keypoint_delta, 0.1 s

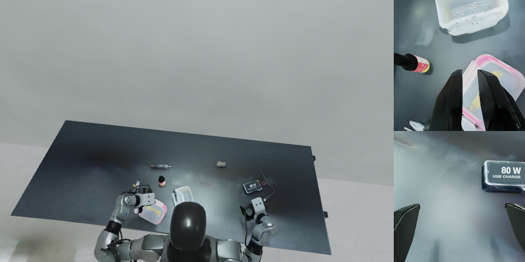R 288 1109 318, -28 62 74, 94 2 34, 82. L -186 1080 327, 59 77 25, 9 24 -97, 15. Camera 1217, 2 82 57, 100 -2 0

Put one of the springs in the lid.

R500500500 L515514512525475513518481504
